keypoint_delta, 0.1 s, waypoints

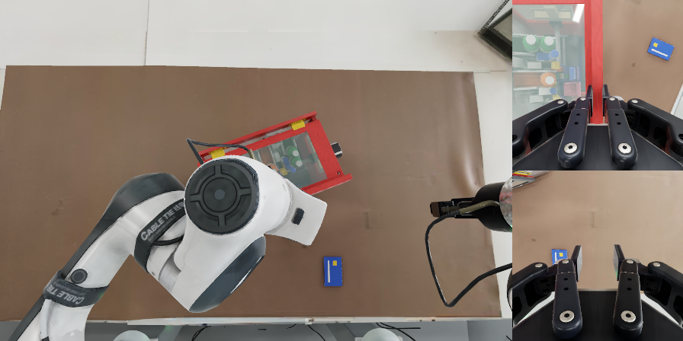R 383 552 6, -1 100 -1, 100 1 6, 37. L 66 582 19, 27 96 1, 34 -8 -94, 13. Camera 890, 2 99 14, 100 -2 0

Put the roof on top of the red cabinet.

R501499501503500499494501498 L499501508494501515502499491
